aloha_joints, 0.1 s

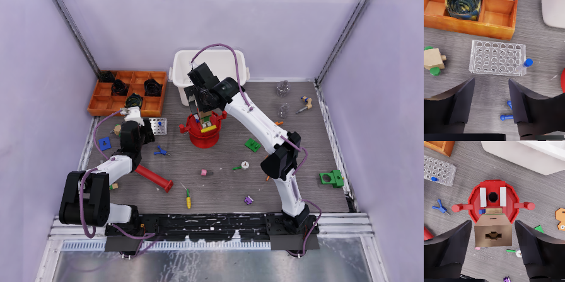R joints 43 123 135 -63 16 17, 395 29 243, 62 23 -75, 36 -93 1, 72. L joints -5 79 29 24 -8 -8, 377 290 98, 90 6 -42, 11 -99 8, 55. Camera -171 7 968, 49 -1 -87, -1 -100 0
[-0.093, 1.371, 0.510, 0.415, -0.147, -0.143, 0.64, 0.759, 2.147, 2.356, -1.108, 0.280, 0.299, 0.84]

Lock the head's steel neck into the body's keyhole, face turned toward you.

[-0.105, 1.484, 0.410, 0.743, -0.376, -0.023, 0.64, 0.761, 1.964, 2.261, -1.056, 0.140, 0.260, 0.83]
